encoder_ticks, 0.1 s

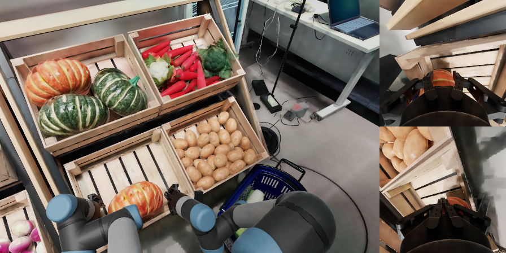R joints -139 -60 125 -206 -88 118, 386 272 547, 56 53 -63, -74 -2 -67, 1. L joints -149 -101 143 -147 -102 -83, 276 511 564, 33 -4 -94, 88 38 29, 55. Camera -70 142 1459, 69 6 -73, 8 -100 0
464,1368,3468,-292,1050,3393,1,350,896,3675,371,892,1104,55

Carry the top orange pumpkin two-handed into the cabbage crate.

468,1373,3464,-296,1058,3392,0,349,904,3676,363,886,1105,55
